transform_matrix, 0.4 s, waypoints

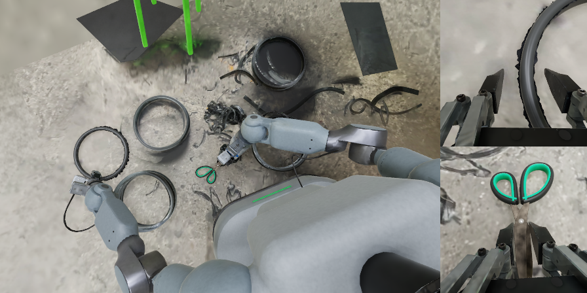R 219 141 34, -23 55 -80, 93 38 -1, 20. L 386 718 17, 39 44 -81, 74 -67 0, 50. Camera 224 146 1115, 6 -3 -100, -38 -93 1
right matrix: -0.296 0.926 -0.234 0.219 0.741 0.377 0.555 0.141 0.602 -0.009 -0.798 0.034; gripper: 0.020
left matrix: 0.541 0.744 0.393 0.386 0.599 -0.668 0.442 0.718 0.591 -0.004 -0.807 0.017; gripper: 0.050

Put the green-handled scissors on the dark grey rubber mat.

right matrix: -0.300 0.925 -0.235 0.219 0.727 0.381 0.572 0.148 0.618 0.001 -0.786 0.084; gripper: 0.000
left matrix: 0.541 0.744 0.393 0.386 0.599 -0.669 0.441 0.718 0.591 -0.003 -0.807 0.017
